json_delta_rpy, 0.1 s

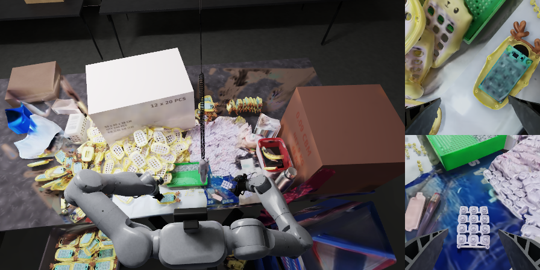R 370 -223 36, 32 58 -75, 87 -50 -1, 57. L 326 215 71, 15 -6 -99, -75 -66 -7, 76. Camera -126 -27 1407, 53 -3 -85, -5 -100 0

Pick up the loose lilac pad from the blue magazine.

{"right": {"grip": 0.68}, "left": {"position": {"x": 1.0, "y": 4.4, "z": 0.8}, "rotation": {"roll": -0.6, "pitch": -0.7, "yaw": 3.8}, "grip": 0.93}}
